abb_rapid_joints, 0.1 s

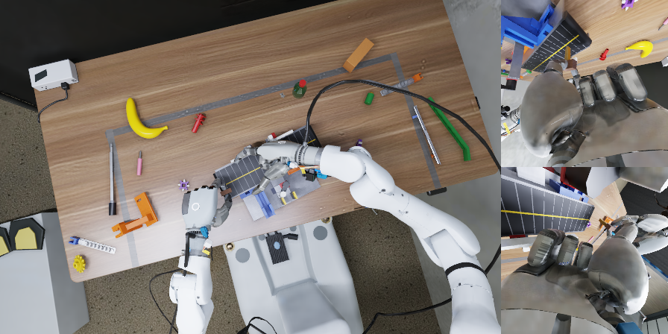R joints -29 -34 -35 -118 0 -38 43, 471 75 201, -45 62 -65, -88 -19 43, 95, tips -76 -113 229, -77 -227 226, -28 -145 132, -7 -147 129, 13 -153 122. L joints 79 37 -2 -141 43 18 -34, 454 149 182, 16 -31 -94, 98 18 11, 9, tips -62 157 214, -63 176 216, -33 152 123, -12 154 120, 8 159 113. Camera 404 98 1133, 10 -3 -99, -28 -96 0
T_ROB_R: MoveAbsJ [-29.5,-34.2,-35.3,-117.7,0.4,-38.4,43.0], vmax, fine, tool0;
T_ROB_R: g_MoveTo 95.0;
T_ROB_R: Set_thumb [-75.7,-113.1,228.9];
T_ROB_R: Set_index [-76.6,-227.3,225.6];
T_ROB_R: Set_middle [-28.2,-145.3,131.9];
T_ROB_R: Set_ring [-7.1,-146.8,129.0];
T_ROB_R: Set_little [12.7,-152.8,121.9];
T_ROB_L: MoveAbsJ [79.0,36.9,-2.0,-141.5,43.2,18.2,-33.8], vmax, fine, tool0;
T_ROB_L: g_MoveTo 8.9;
T_ROB_L: Set_thumb [-62.1,157.1,214.4];
T_ROB_L: Set_index [-63.4,176.1,216.2];
T_ROB_L: Set_middle [-32.6,151.7,122.6];
T_ROB_L: Set_ring [-11.7,153.7,120.4];
T_ROB_L: Set_little [8.2,159.4,113.2];

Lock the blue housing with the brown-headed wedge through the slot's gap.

T_ROB_R: Set_index [-76.6,-227.4,225.6];
T_ROB_L: MoveAbsJ [80.7,34.2,0.2,-142.1,43.4,18.8,-31.0], vmax, fine, tool0;
T_ROB_L: g_MoveTo 0.0;
T_ROB_L: Set_thumb [-62.1,156.9,214.4];
T_ROB_L: Set_index [-63.3,175.7,216.1];
T_ROB_L: Set_middle [-32.7,151.8,122.5];
